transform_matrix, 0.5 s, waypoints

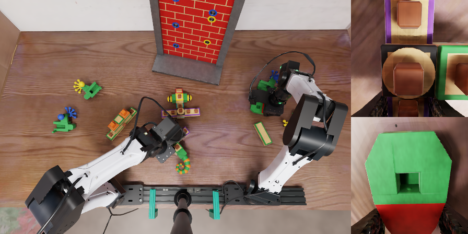R 340 -356 17, -1 0 -100, 97 -24 -1, 46. L 170 69 59, 15 -16 -98, -78 -63 -1, 31. Camera 0 21 873, 34 1 -94, 0 -100 -1
right matrix: 0.243 0.970 -0.007 0.340 0.970 -0.243 -0.002 -0.356 -0.003 -0.006 -1.000 0.017; gripper: 0.046
left matrix: 0.609 -0.780 0.145 0.170 -0.763 -0.626 -0.163 0.069 0.218 -0.012 -0.976 0.059; gripper: 0.031

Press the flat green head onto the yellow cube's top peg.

right matrix: 0.242 0.970 -0.005 0.340 0.970 -0.242 -0.001 -0.356 -0.002 -0.004 -1.000 0.017; gripper: 0.037
left matrix: 0.203 -0.977 0.065 0.186 -0.943 -0.213 -0.256 0.041 0.264 -0.009 -0.965 0.066; gripper: 0.020
